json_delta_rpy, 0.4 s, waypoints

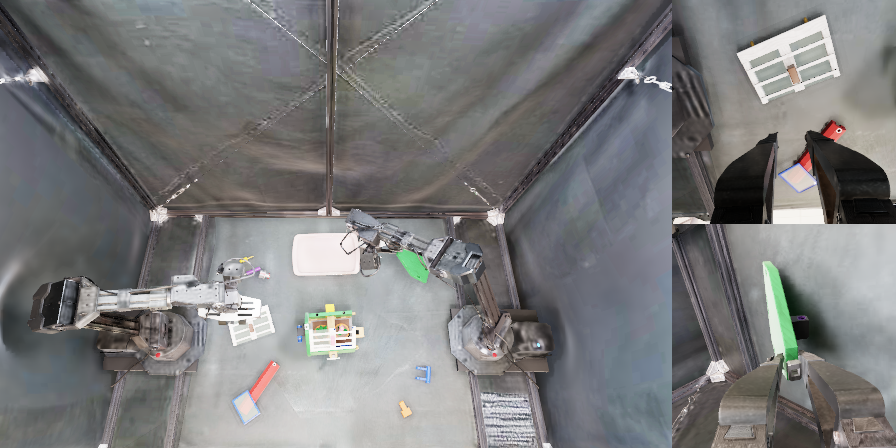R 259 -217 96, -16 -68 -71, 16 69 -70, 9. L 25 246 166, 0 0 -100, 0 -100 0, 21. Camera -208 8 1243, 44 -2 -90, 0 -100 3

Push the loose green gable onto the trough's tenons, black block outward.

{"right": {"position": {"x": -3.7, "y": -16.7, "z": 26.0}, "rotation": {"roll": -0.4, "pitch": 0.5, "yaw": 0.1}, "grip": 0.00}, "left": {"position": {"x": 0.3, "y": 0.0, "z": 0.1}, "rotation": {"roll": 0.0, "pitch": 0.0, "yaw": -0.1}, "grip": 0.35}}
